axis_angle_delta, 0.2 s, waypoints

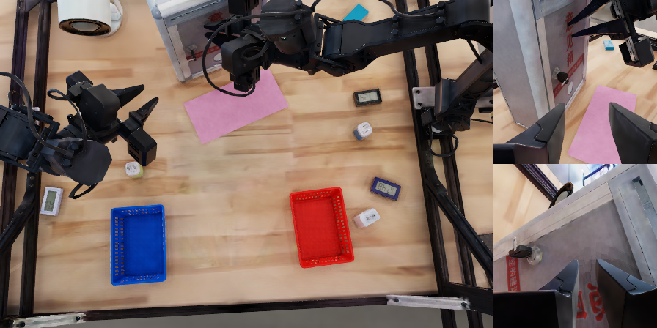R 142 16 207, 44 84 -31, 56 0 83, 13. L 18 136 211, 65 -67 -36, -72 -70 1, 30. Camera -247 -25 848, 21 -1 -98, -6 -100 0

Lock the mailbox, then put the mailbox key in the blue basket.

right position: -0.5 -2.1 -1.1; rotation: 0.09 -0.89 0.45 8.9; gripper: 3.3
left position: 1.3 -1.6 -0.5; rotation: 0.10 0.45 0.89 9.2; gripper: 3.1
